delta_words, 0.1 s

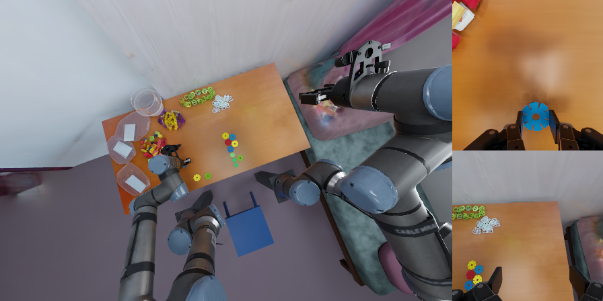R 287 459 244, -17 87 47, 95 1 32, 88. L -262 853 1, 0 100 0, 94 0 35, 38. Camera 890, -1 100 10, 100 1 0

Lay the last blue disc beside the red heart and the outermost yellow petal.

R right 0 L right 5 up 1 away 6 close 12
